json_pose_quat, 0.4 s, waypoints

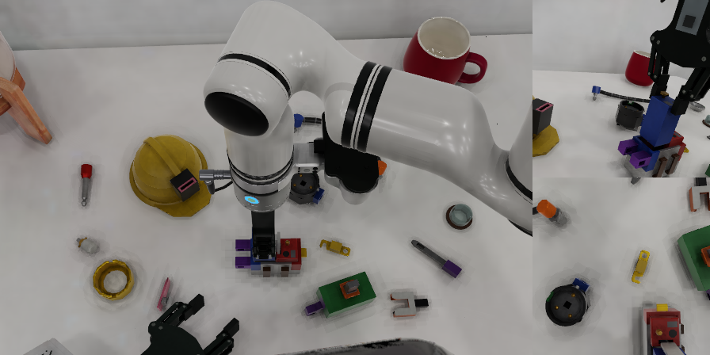R 336 -5 110, -1 0 -100, -99 11 0, 28. L 256 69 58, 62 -71 -34, -66 -70 26, 51. Camera 98 21 775, 43 -5 -90, -12 -99 0
{"right": {"position": [0.336, -0.005, 0.110], "rotation": [0.003, 0.667, -0.745, 0.000], "gripper": 0.028}, "left": {"position": [0.256, 0.069, 0.058], "rotation": [0.308, 0.784, -0.231, 0.487], "gripper": 0.051}}

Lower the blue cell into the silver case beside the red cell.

{"right": {"position": [0.335, -0.005, 0.107], "rotation": [0.003, 0.667, -0.745, 0.001], "gripper": 0.017}, "left": {"position": [0.255, 0.069, 0.058], "rotation": [0.308, 0.784, -0.230, 0.487], "gripper": 0.052}}
